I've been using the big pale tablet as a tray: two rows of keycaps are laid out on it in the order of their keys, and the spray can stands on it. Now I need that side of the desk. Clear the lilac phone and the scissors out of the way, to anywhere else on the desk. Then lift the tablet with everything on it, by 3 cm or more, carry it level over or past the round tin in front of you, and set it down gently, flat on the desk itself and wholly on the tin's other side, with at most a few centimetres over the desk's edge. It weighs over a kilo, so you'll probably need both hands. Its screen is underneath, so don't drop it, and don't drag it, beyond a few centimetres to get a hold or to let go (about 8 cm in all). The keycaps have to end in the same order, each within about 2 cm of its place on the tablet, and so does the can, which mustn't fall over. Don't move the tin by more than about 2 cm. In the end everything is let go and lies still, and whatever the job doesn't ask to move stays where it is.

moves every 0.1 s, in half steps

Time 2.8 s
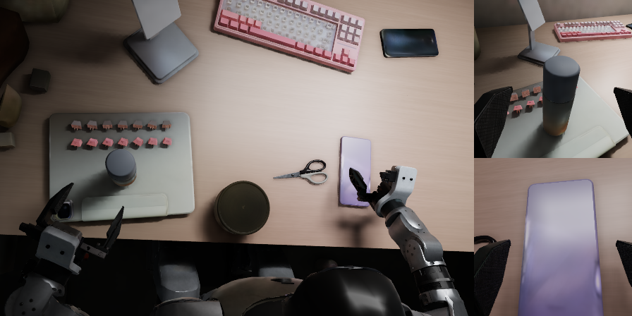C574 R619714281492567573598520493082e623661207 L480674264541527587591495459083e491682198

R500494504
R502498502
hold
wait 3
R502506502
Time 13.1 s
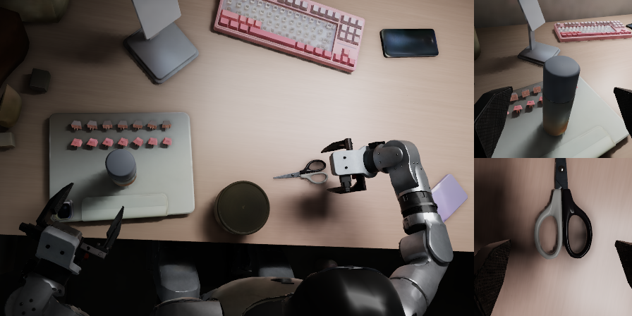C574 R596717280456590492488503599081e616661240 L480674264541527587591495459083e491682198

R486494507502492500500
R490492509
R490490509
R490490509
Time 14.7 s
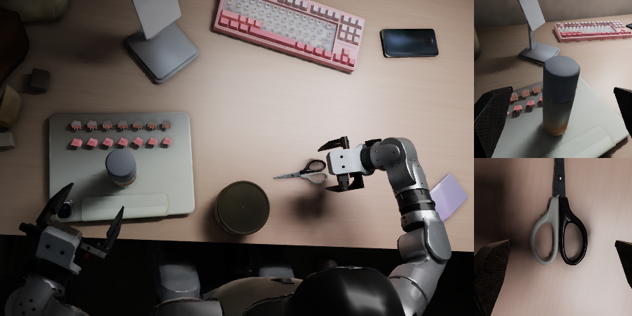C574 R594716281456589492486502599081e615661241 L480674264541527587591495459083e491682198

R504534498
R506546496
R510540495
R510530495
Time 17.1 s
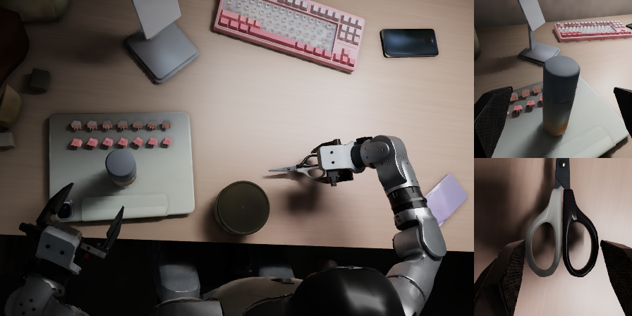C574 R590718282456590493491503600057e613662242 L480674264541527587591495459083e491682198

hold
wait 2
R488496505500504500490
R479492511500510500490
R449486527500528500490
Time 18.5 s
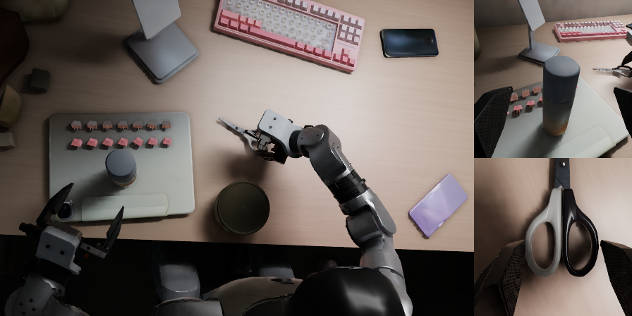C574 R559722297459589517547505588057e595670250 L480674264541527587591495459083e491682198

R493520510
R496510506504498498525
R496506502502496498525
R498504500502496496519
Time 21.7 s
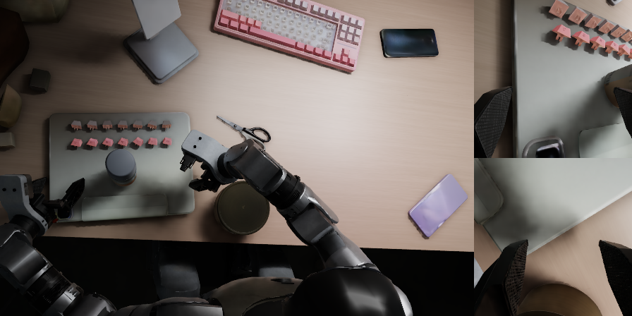C574 R523713275462592494551526582055e567667253 L460712275536559572587452496083e477677214

R496498500 L496494504
R494496500 L496492504
R494496502 L498494504
R496496500 L498496502
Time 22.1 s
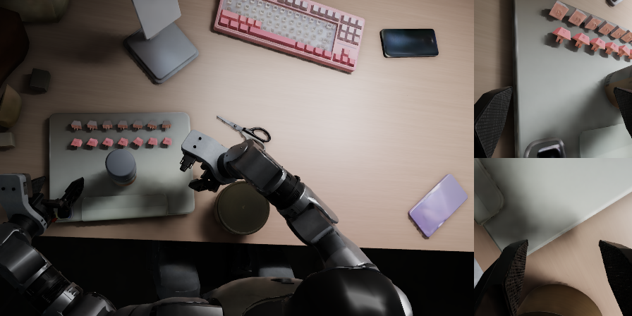C574 R522713275462592494550526582055e567667253 L460712276536559572588452495083e477676215

hold
hold
hold
hold
Le485482483
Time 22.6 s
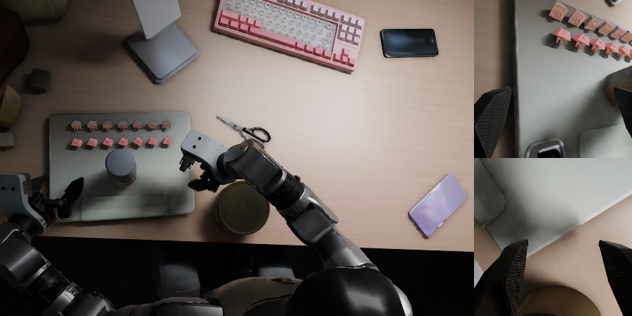C574 R522713276462592494550526583055e566667253 L459711276535560572588453495083e476676214

Le475466475
L506500502
L508504504
L498504498
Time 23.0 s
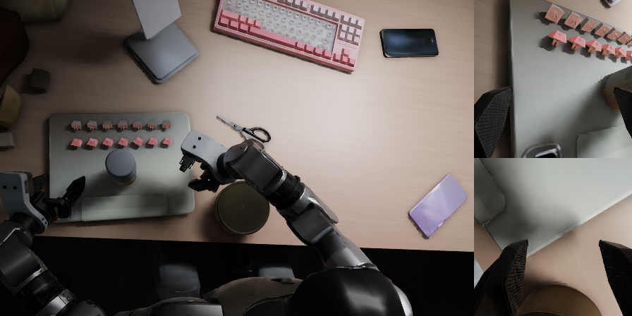C574 R522713275462592494550526583055e566667253 L460711277537558573588452494083e474673212

L492504494
L494504494
hold
hold
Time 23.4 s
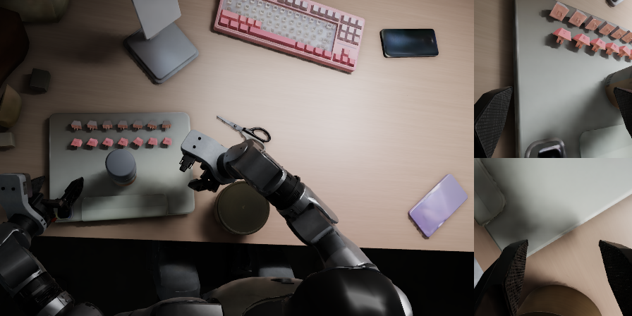C574 R522713275462592494550526583055e567667253 L460711276536559572588453495083e473672212

hold
hold
Re515482517
Re530462532
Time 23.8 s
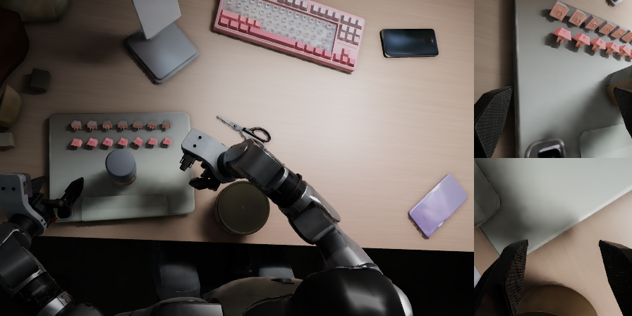C574 R523713277463593497550523583055e568666254 L460712276536559572588453495083e473672212

R494500492e534444540
R489502483492500504500
R498504492494504502500
R511502519504508496500
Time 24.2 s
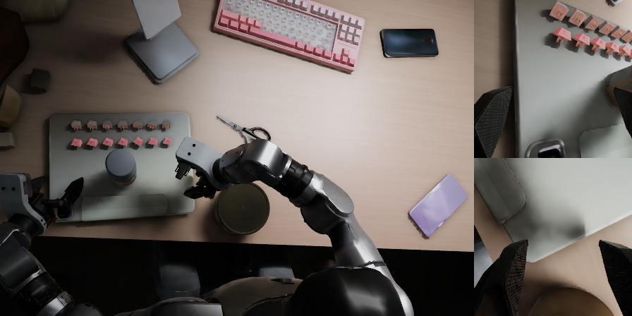C574 R520713272460591489546531584055e571661258 L460711276536559572588453495083e473672212

R518500535510510493500
R518500531510508493500
R509498516506504498500
R504498508
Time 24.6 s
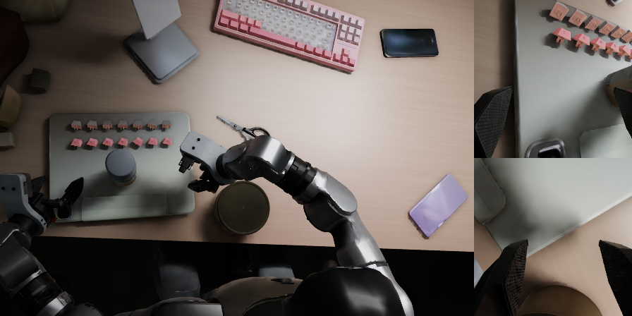C574 R522713275462592494549526583055e571660258 L460711276536559572588453495083e473672212

R500498504
hold
hold
hold
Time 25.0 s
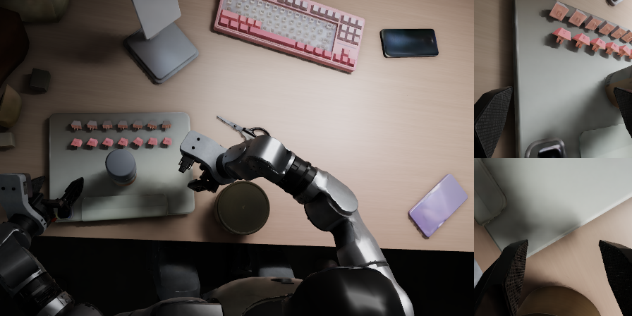C574 R522713275462592494549526583055e572660259 L460711276536559572588453495083e473672211

hold
Le485476491
Le475460487
hold
L504504502
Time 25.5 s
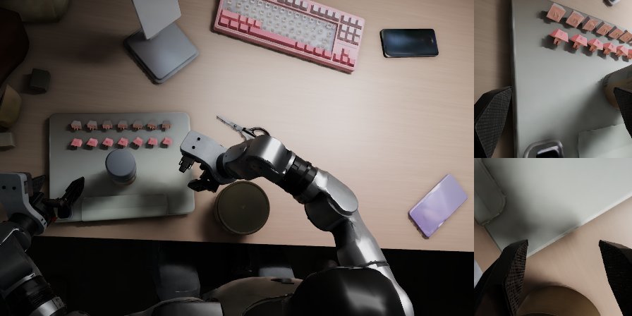C574 R522713275462592494549526583055e572660259 L460711276537558572588453494083e471668210

L496504498
L492502494
L492502496
L496502498
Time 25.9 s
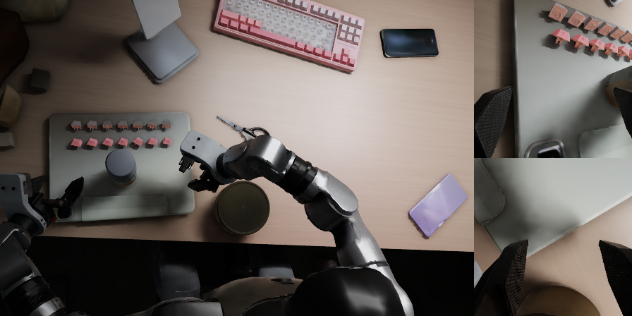C574 R522713275462592494549526583055e572660259 L460711276536559572588453495083e470667210

hold
hold
hold
hold
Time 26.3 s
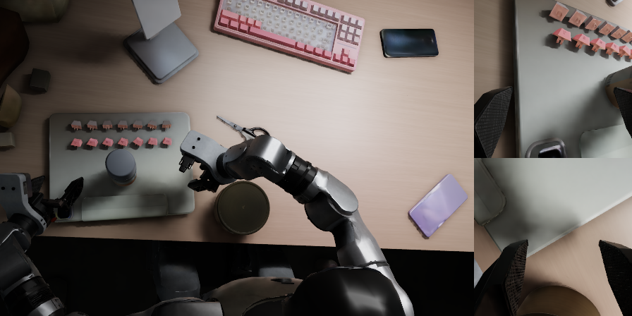C574 R522713275462592494549526583055e572660259 L459711276536559572588453495083e470667211

R498506498 L498502504
R494510498500502500500 L498506508
R492520498 L499514510
R492530496500504500500 L499522510500500502500
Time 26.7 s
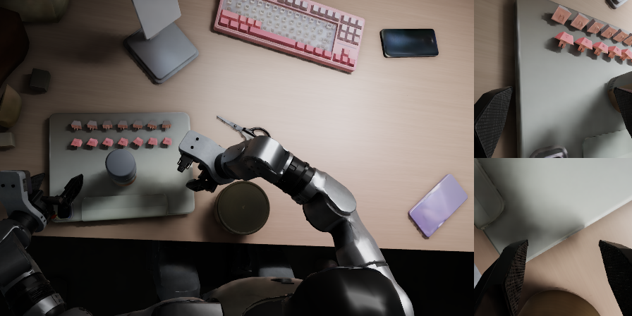C574 R521715275461592494550526583055e571660258 L459712278535559573588453495083e470668212

R496536498 L500528506
R496536498 L504532502
R498530498 L504528498
R498526498 L506524498
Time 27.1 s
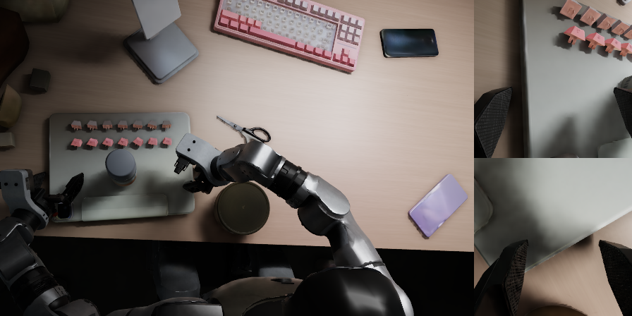C574 R520720275461592495551526582055e569662257 L459717278534559573589454496083e471670214

R494516496 L510516497
R490508497 L516510499
R482500493498498504500 L520504501500504496500
R477494491498496508500 L524504501500504492500
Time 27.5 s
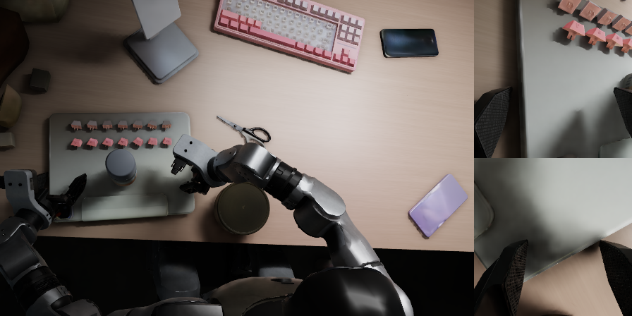C574 R518721275460592494551527582055e567662256 L460717278535559573589454494083e472670214

R465486484499494514500 L530502500499506488500
R449476477497490520500 L540502500501510484500
R432468470496488528500 L550500499503512480500
R416458463494486534500 L560498501505516474500
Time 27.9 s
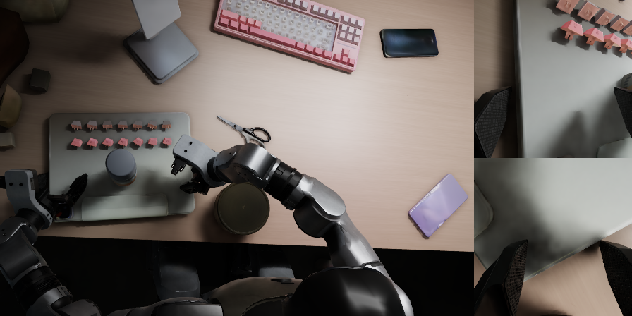C574 R519721275461592495550527582055e567662256 L460717278535559573588454494083e472670214

R408452459494486538500 L564496500504516472500
R399448454492484540500 L570496500504518470500
R401448453492484540500 L570496500504518472500
R403450455492484538500 L568496500504518472500
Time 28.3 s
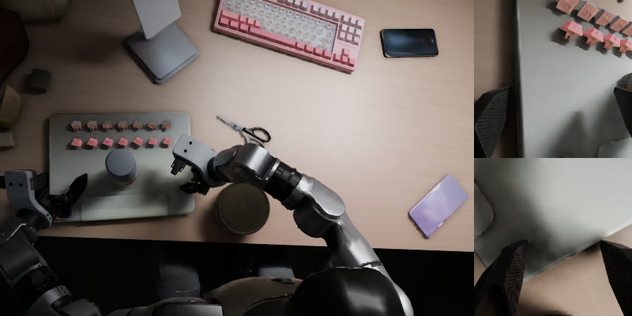C574 R518721275461592494550527582056e567662256 L460717278536558573588453494083e472670214

R403450455494484540500 L568496500504518472500
R403450455494484540500 L568496500504518472500
R403450455494484540500 L568496500504518472500
R403450455494484538500 L568496500504518472500
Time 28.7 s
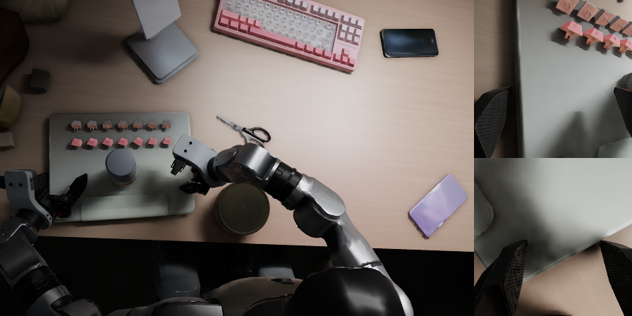C574 R518721275460592494550527582056e567662256 L460717278536558573588453494083e472670214

R403450455494484538500 L568496500504518472500
R405450455494484538500 L568496500504518472500
R399446456494484540500 L568488506506518472500
R395442456494484542500 L571482510510520471500
R393434456494482544500 L571470514515522473500
R387428454495482546500 L569460518517524473500
R389420454495482546500 L571450518517524473500
R389412454495482546500 L571442518518524471500
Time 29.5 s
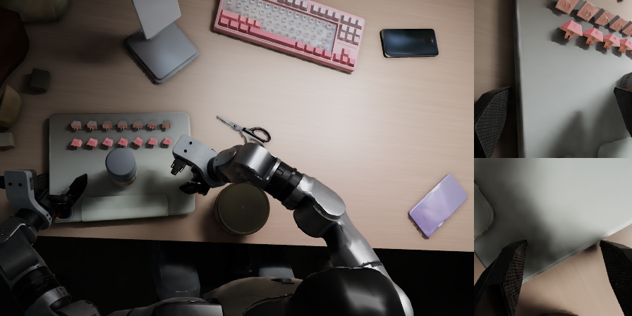C574 R518720275461592494551527582056e567662256 L460716278536559573588453494083e471670214

R389410454495482546500 L571438518518524471500
R391412454495482546500 L571440520518524471500
R393420454493482546500 L573448518518524471500
R391424454493482546500 L573456518518524471500
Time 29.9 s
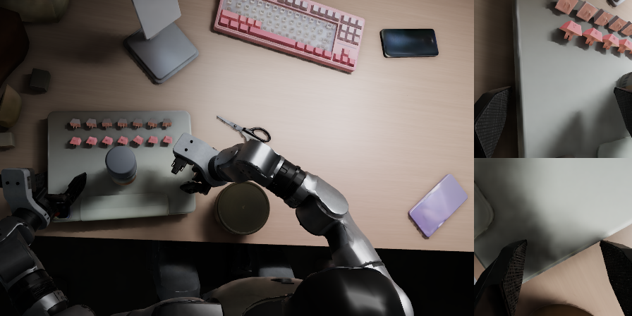C574 R519717275461592495550526582056e568661257 L460713278536559573588453494083e471668213

R391428454493482546500 L571460518519524473500
R391430454493484546500 L571462516519524473500
R389432452493484546500 L569462516519524473500
R389432452493482548500 L569462516519524473500
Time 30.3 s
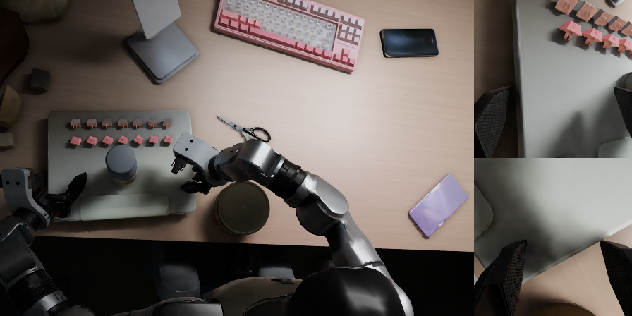C574 R519717275461592494551526582056e568661257 L461713278536558573588453494083e471668213

R391432454495482548500 L569462516519524473500
R389432454495482548500 L569462516519524473500
R389432454495482546500 L569462516519524473500
R391434454493484546500 L569462516519524473500
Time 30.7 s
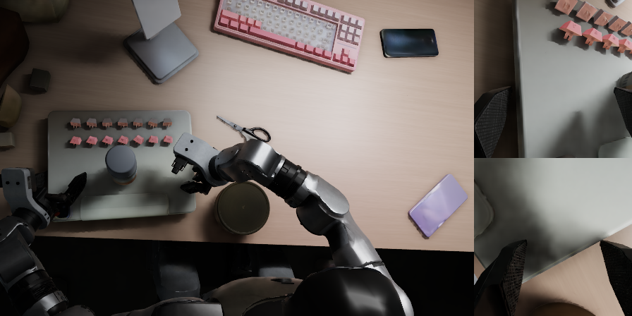C574 R519717275461592494550526582056e568661257 L461713279536558573588453494083e471668212

R391434454493484546500 L569462516519524473500
R389426454493482546500 L569456516519522473500
R391422456493482546500 L569450518519522473500
R391410458493480546500 L569436518518522471500
R394402460493480546500 L569424520518522471500
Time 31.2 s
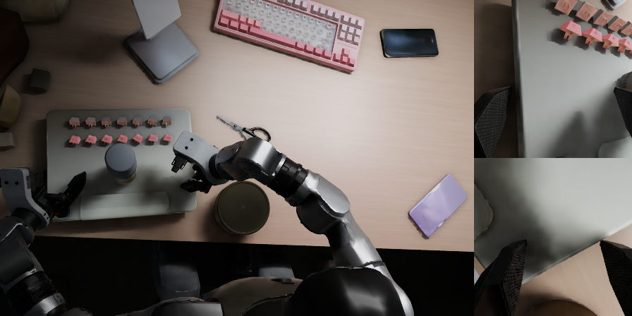C574 R518714276461592494550526583056e568659258 L460710279535558573588453495083e470667211

R396392462492478544500 L571414520519524473500
R400390462492478544500 L571408522521524473500
R408392465492478544500 L579406524521526473500
R416396467490478545500 L588404525521528473500
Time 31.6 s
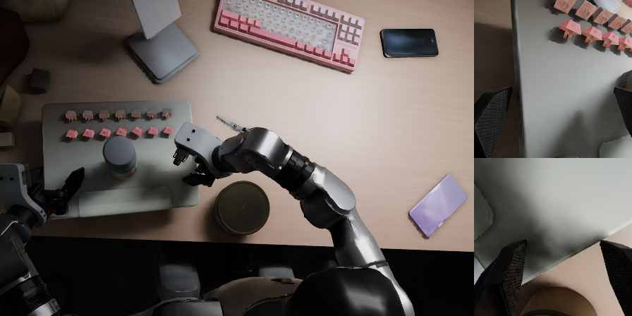C574 R519706278461592494549526583056e569654260 L461703280535558573588453495083e469664210

R428402470492476542500 L600410528521532473500
R436410474492476542500 L610414530522534471500
R447422475494476542500 L624428531522536471500
R453432479496476542500 L632436533522538471500
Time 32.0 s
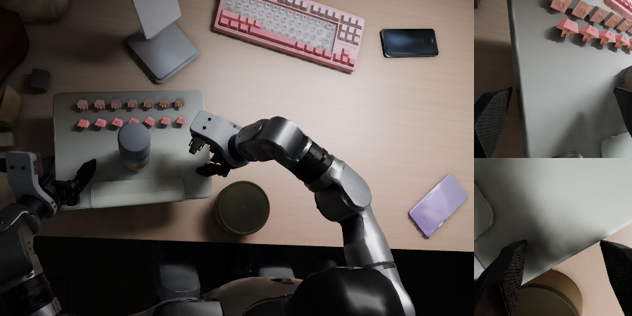C574 R526701282460592494549527583056e574651262 L468697284538557573588453491083e469664211

R463440482498476540500 L644442534522540471500
R471446484496476540500 L654448529518542469500
R479448487498478540500 L664450527518546469500
R484448493502478540500 L670450525518548469500
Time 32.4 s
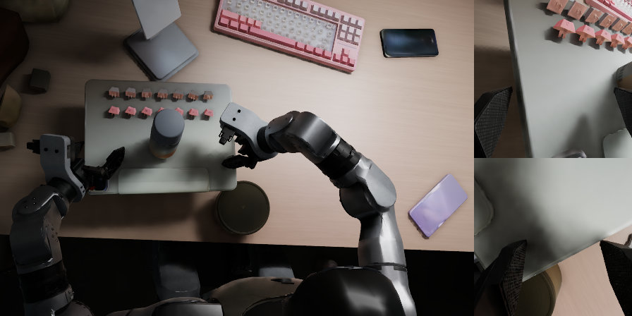C574 R539700286460592494551528582056e584650262 L481696290544554571586453482083e470668215

R488448493504478540500 L675450520518548469500
R490448495504480540500 L681452516516550467500
R496448492504482540500 L689452509514552467500
R498448494506482540500 L693450505512554467500
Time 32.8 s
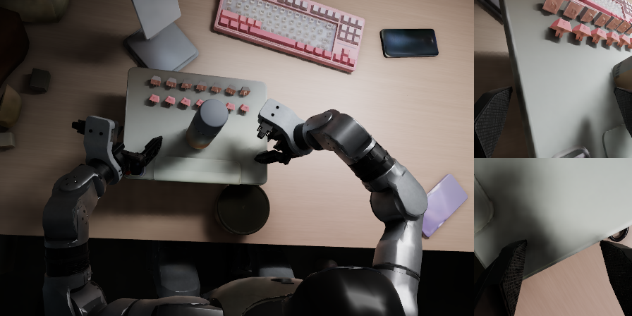C574 R556700288460592496556528578056e597649259 L499695297553552567583453471083e473672222

R500448492508484540500 L698448497512558467500
R500448494510484539500 L700450489510560465500
R503448490512486537500 L703450479508560465500
R504448492514486537500 L703450471508560467500
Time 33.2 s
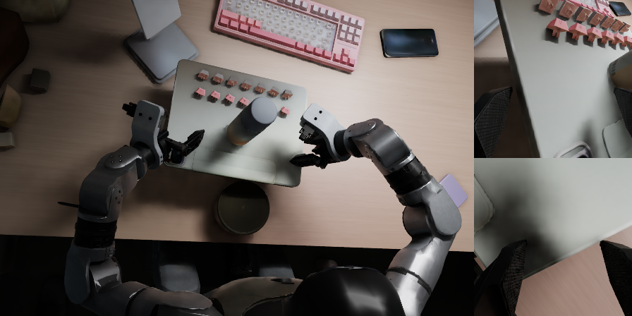C574 R576701287461592500564527572056e610647252 L519695301563550559577452458083e479676232

R501448490514488537500 L704448461506562468500
R502448494516488539500 L702444455506562468500
R502448494518490539500 L701444447504562468500
R500448494520490539500 L701446437504562468500
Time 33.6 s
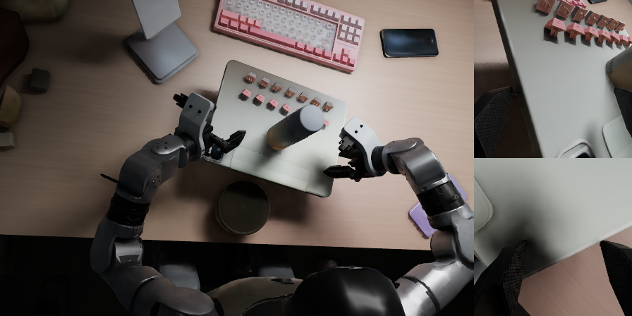C574 R595701281461592505573527563056e620644241 L540694302572549549569452446083e487678241

R498448494522490537500 L696444427502562468500
R496450498522490537500 L692442421502562468500
R494452500524490537500 L687440413502560468500
R494454502524490537500 L685438408500558468500
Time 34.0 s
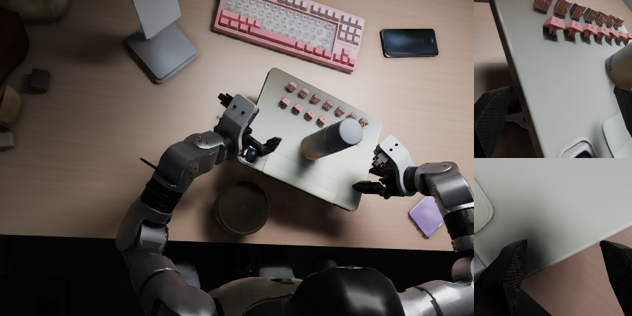C574 R611702273463593509580526554056e624640231 L559695300578549539561452437083e497679247

R490460503526490537500 L681440402500558468500
R488464509528492536500 L675440398500556468500
R485472513528490536500 L666444395500554466500
R483478517528490534500 L662446391500554466500
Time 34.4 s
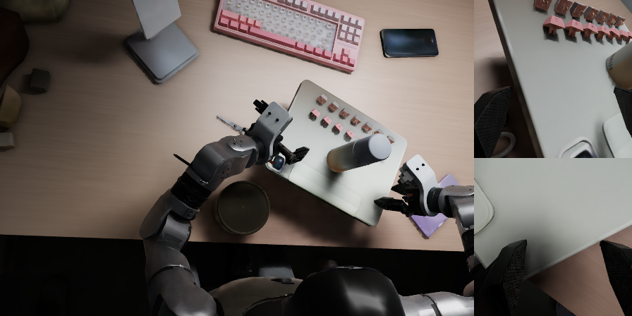C574 R624704265464592513585526547056e626638224 L574698296581550532556453432083e506679249

R477486521530490534500 L656446389500552466500
R475490521528490532500 L650446387500552464500
R470492530530488532500 L642442388500550462500
R464494534530488530500 L634442392500548462500
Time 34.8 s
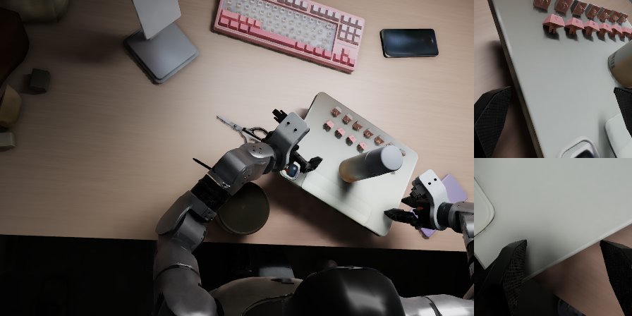C574 R632709259465592517587526542056e626640222 L584704292582551528553453429083e512680249

R452496541528486530500 L622438397500546462500
R442496545528484530500 L617436399500546462500
R437492552528482530500 L607428404500544460500
R433490552526480531500 L605424404498544460500
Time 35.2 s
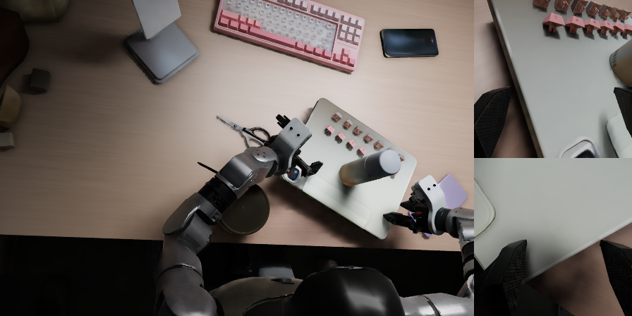C574 R634713258464591519588526540056e626643222 L586710291581552527553454428083e515680248

R431484554526480529500 L603416406498542458500
R431482552526480527500 L605412404498542458500
R429476552526480527500 L605406406500542458500
R429474552526480529500 L603404406500544458500
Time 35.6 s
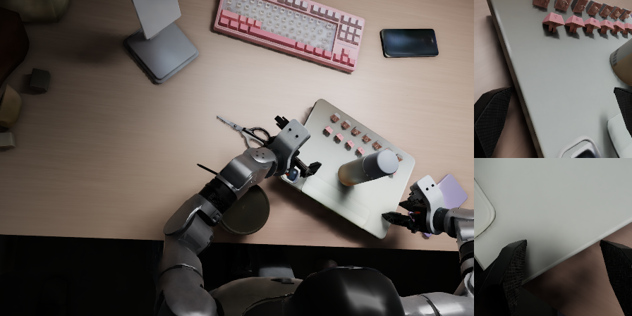C574 R635715258465592519588526540056e626645223 L587712291581552527553455428083e515680248

R429474550524480529500 L603402406498544458500
R429474550524480529500 L603402406498544458500
R429472550524480529500 L603400406498542458500
R431472550524480529500 L603398406498542458500
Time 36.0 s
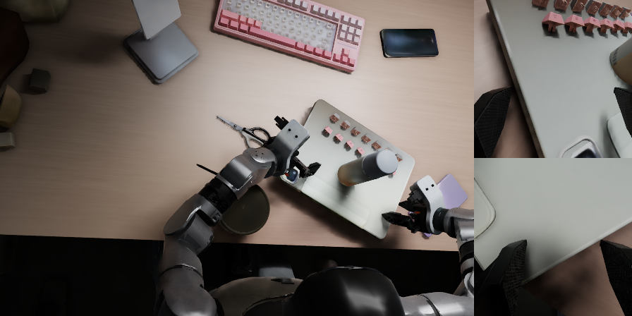C574 R635715258465592519588525540056e626645223 L586712291581552527553454428083e515680248

R429472550524480529500 L603398406500542458500
R429472550524480529500 L605398406500542458500
R429472550524480529500 L603398408500542458500
R427472552526480529500 L603398408500542458500
R427474552526480529500 L605396408500542458500
R429478552526480529500 L603400410500542458500
R429482552526480529500 L603404410500542458500
R433486550526482527500 L603410410500542458500
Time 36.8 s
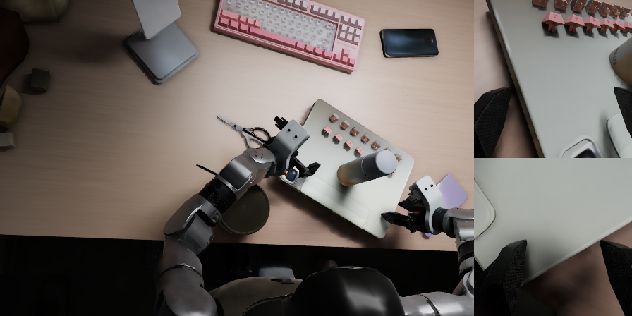C574 R635716258464591520588525541057e626646223 L586713291581552527553455428083e515680248

R433492548524482527500 L605414410500540458500
R435494548524482527500 L605414412502540458500
R435494550525482525500 L605414414502540458500
R435490548523482525500 L605412414502540458500
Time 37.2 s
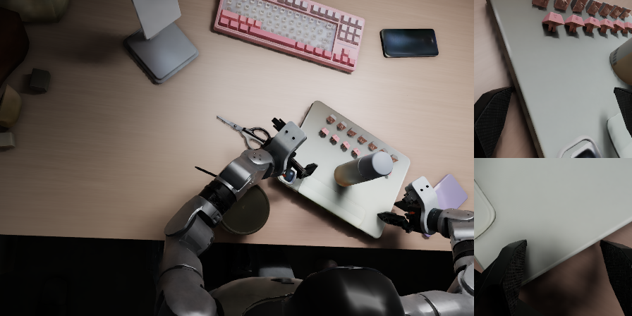C574 R634719259464591521588525540057e626648223 L586716291581552527553455428083e515680248

R434490546523482525500 L605410414502540458500
R436488546521482525500 L601412414500540460500
R436488544521482525500 L599416414498540462500
R436488542519482525500 L599418414498540464500
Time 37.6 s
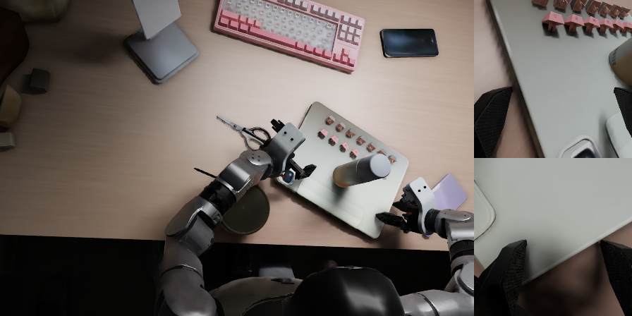C574 R634721258465591521588525541057e626649224 L586717291581552527553455428083e516681247

R434488542519482525500 L597422416498538464500
R434486540519482525500 L597418416498538464500
R434482542519482525500 L600412420500536462500
R434482542519482525500 L600412420500536462500
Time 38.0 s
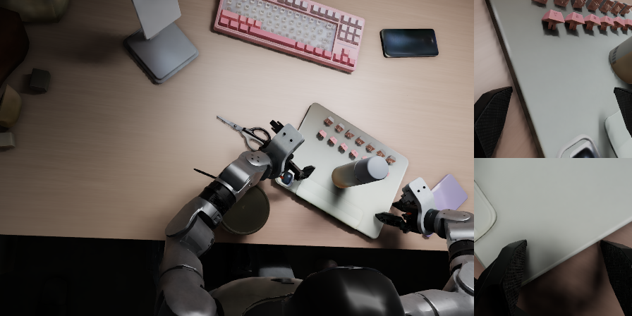C574 R635721258465591521588525541057e626650224 L586718290581553526553455428083e516681247

R434482542519482525500 L600412420500536462500
R434482542519482525500 L600412420500538464500
R434482542519482525500 L600412420498538464500
R434482542519482525500 L600412420498538464500
R434482542520482527500 L600412420498538464500
